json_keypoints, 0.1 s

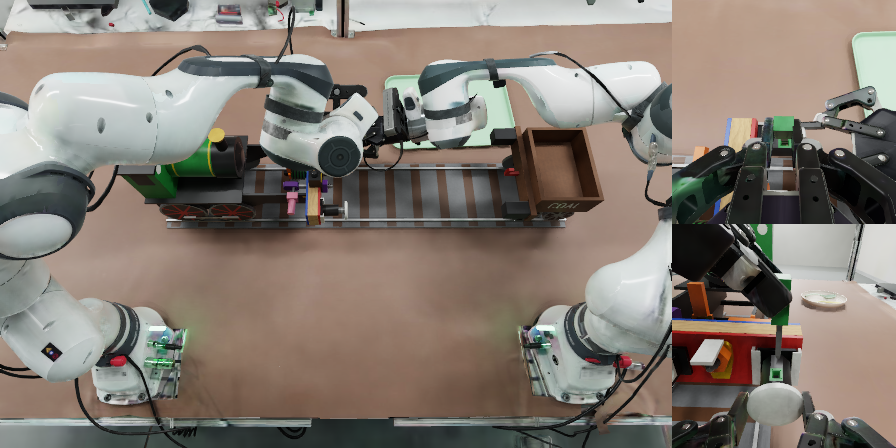R 492 8 136, 4 93 -37, 100 -1 9, 46. L 483 30 227, 71 4 -71, 2 -100 -3, 15. Camera -92 21 1039, 35 1 -94, 0 -100 -1
{"right": {"points": [486.4, -103.1, 181.0, 459.1, 8.6, 133.5, 524.5, 7.7, 139.2]}, "left": {"points": [398.4, 26.3, 312.0, 483.7, 12.9, 226.8, 482.9, 48.1, 227.8]}}

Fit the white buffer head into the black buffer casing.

{"right": {"points": [486.4, -99.2, 180.1, 479.2, 12.1, 134.3, 504.4, 11.8, 136.5]}, "left": {"points": [398.4, 25.5, 310.3, 483.4, 19.4, 225.3, 483.0, 39.4, 225.8]}}
